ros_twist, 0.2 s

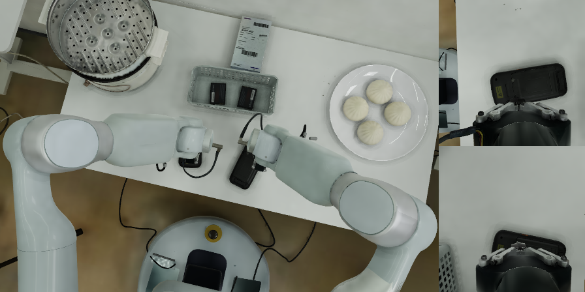R 455 -90 36, 0 0 -100, -100 9 0, 0. L 431 103 38, 0 0 -100, 100 1 0, 0. Camera 317 -4 1233, 12 3 -99, 22 -98 -1

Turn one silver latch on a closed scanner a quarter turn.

right_twist: {linear: {x: 0.000, y: 0.002, z: -0.010}, angular: {x: 0.00, y: 0.00, z: 0.00}}
right_gripper: {position: 0.000}
left_twist: {linear: {x: -0.002, y: 0.001, z: -0.009}, angular: {x: 0.00, y: 0.00, z: 0.00}}
left_gripper: {position: 0.000}
